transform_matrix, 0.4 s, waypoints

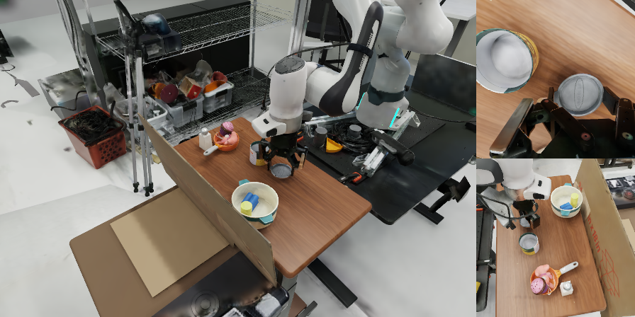R 501 27 25, -3 1 -100, -57 82 3, 70. Camera 984 508 655, -42 -63 -66, -83 56 0
matrix: -0.824 -0.565 -0.030 0.501 -0.566 0.824 0.014 0.027 0.017 0.029 -0.999 0.025; gripper: 0.070

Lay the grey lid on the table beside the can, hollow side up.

matrix: -0.837 -0.547 -0.017 0.510 -0.547 0.837 0.034 0.030 -0.005 0.038 -0.999 0.010; gripper: 0.044
